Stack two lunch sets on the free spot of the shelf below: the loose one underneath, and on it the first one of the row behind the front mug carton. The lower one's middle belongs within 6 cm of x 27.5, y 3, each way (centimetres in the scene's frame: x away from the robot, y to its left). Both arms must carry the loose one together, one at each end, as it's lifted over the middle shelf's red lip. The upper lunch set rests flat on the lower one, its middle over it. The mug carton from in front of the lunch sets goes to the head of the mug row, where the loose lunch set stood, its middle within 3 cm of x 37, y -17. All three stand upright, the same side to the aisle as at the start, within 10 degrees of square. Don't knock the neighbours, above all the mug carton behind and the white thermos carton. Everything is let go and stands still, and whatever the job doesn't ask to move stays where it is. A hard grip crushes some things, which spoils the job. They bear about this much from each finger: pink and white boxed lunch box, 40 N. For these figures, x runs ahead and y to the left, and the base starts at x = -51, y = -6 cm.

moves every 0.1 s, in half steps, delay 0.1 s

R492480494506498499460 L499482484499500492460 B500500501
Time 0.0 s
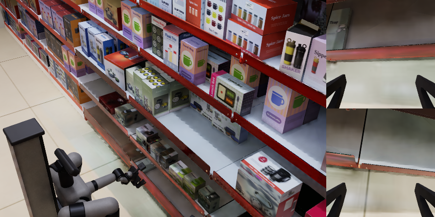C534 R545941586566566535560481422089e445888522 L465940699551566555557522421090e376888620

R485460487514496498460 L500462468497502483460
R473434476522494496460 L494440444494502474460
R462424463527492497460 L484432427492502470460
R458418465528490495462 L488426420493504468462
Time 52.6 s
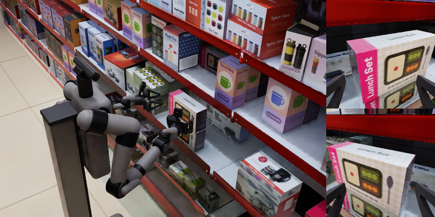C534 R527780648540500592592499460090e451792537 L497782691600501509509501400091e367778655

R499502490 L493494496
R503506495e507494490 L497496501
R505506496e508494491 L499496502
R504506498 L501496503
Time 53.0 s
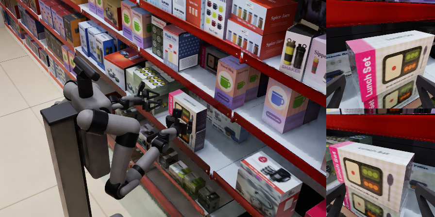C534 R526780646540501592592500460090e451792536 L496782690600501509509500400091e365778655

R506502499 L501496503
R504502498 L500494500
L500494500
hold
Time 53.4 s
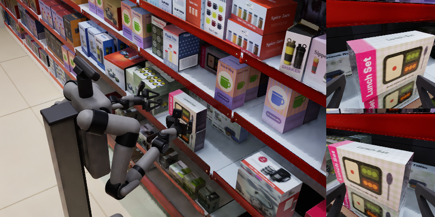C534 R526780646541501591591500459090e451792535 L496782690600501510510500400091e365778655

hold
hold
hold
hold
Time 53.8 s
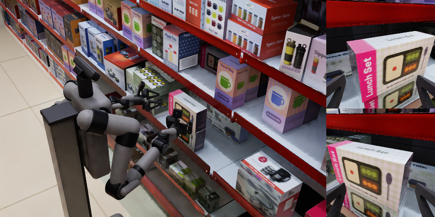C534 R526780646541501591591500459090e451792535 L496781690600501510510500400091e365778655

hold
hold
hold
hold
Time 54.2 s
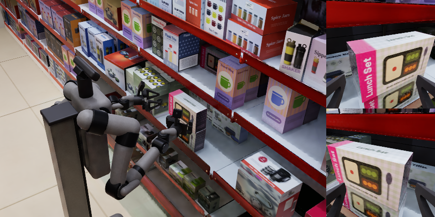C534 R526780646541501591591500459090e451792535 L496781690600501510510500400091e365778655

hold
hold
hold
hold
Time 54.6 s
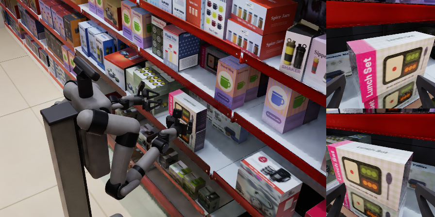C534 R526781646541501591591500459090e451792535 L496781690600501510510500400091e365778655

done
